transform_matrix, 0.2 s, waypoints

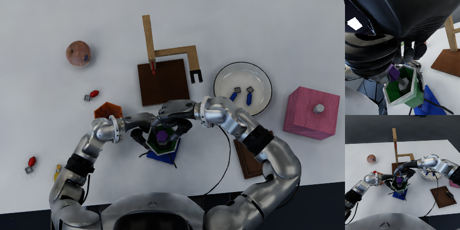R 224 -15 177, -60 36 -71, -50 -87 -2, 25, tips -12 -77 136, -11 -115 134, 0 -77 86, 15 -79 83, 27 -83 74. L 226 -5 90, -63 -60 -50, 68 -73 1, 53, tips -4 66 135, -6 132 132, 6 81 79, 21 84 75, 35 84 71. Camera 69 -38 956, 26 0 -97, -1 -100 0
right matrix: 0.624 -0.500 -0.601 0.224 -0.346 -0.866 0.361 -0.015 -0.701 -0.017 -0.713 0.177; gripper: 0.025; thumb: -0.012 -0.077 0.136; index: -0.011 -0.115 0.134; middle: 0.000 -0.077 0.086; ring: 0.015 -0.079 0.083; little: 0.027 -0.083 0.074
left matrix: 0.372 0.683 -0.629 0.226 0.333 -0.731 -0.596 -0.005 -0.867 0.012 -0.499 0.090; gripper: 0.053; thumb: -0.004 0.066 0.135; index: -0.006 0.132 0.132; middle: 0.006 0.081 0.079; ring: 0.021 0.084 0.075; little: 0.035 0.084 0.071

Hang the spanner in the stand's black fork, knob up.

right matrix: 0.635 -0.450 -0.627 0.224 -0.317 -0.893 0.320 -0.015 -0.704 -0.005 -0.710 0.194; gripper: 0.015; index: -0.011 -0.114 0.134
left matrix: 0.367 0.681 -0.634 0.225 0.340 -0.732 -0.590 -0.004 -0.866 0.001 -0.500 0.089; gripper: 0.043; thumb: -0.004 0.065 0.135; ring: 0.021 0.083 0.075
